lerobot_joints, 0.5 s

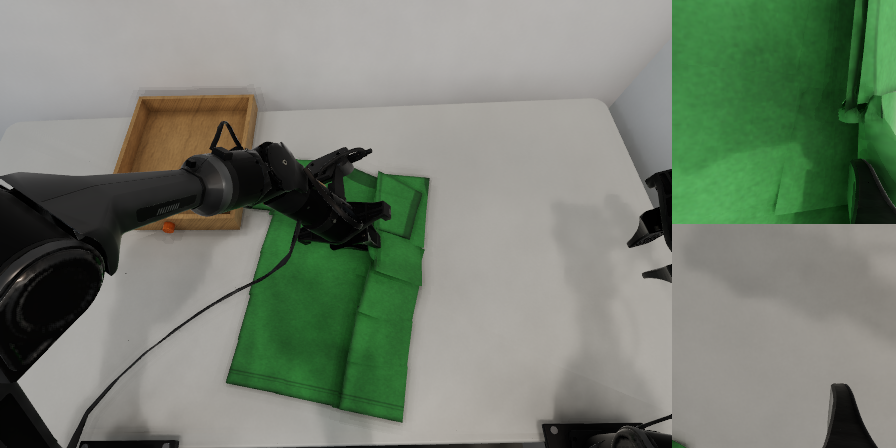R joints -8 67 -46 -1 63 68, 212 -343 169, 19 -3 -98, -96 -21 -18, 31. L joints -34 115 -68 -47 34 4, 305 -30 58, 3 -56 -83, -6 -83 56, 12. Camera 17 6 621, 49 2 -87, -3 -100 -4
{"right_j1.pos": -8.3, "right_j2.pos": 67.0, "right_j3.pos": -45.7, "right_j4.pos": -1.0, "right_j5.pos": 62.7, "right_j6.pos": 67.8, "right_grip.pos": 31, "left_j1.pos": -34.5, "left_j2.pos": 115.2, "left_j3.pos": -68.2, "left_j4.pos": -46.7, "left_j5.pos": 33.8, "left_j6.pos": 4.4, "left_grip.pos": 12}

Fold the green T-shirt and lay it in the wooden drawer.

{"right_j1.pos": -8.3, "right_j2.pos": 67.0, "right_j3.pos": -45.7, "right_j4.pos": -1.0, "right_j5.pos": 62.7, "right_j6.pos": 67.8, "right_grip.pos": 32, "left_j1.pos": -33.4, "left_j2.pos": 116.2, "left_j3.pos": -67.2, "left_j4.pos": -53.6, "left_j5.pos": 29.5, "left_j6.pos": 12.4, "left_grip.pos": 0}
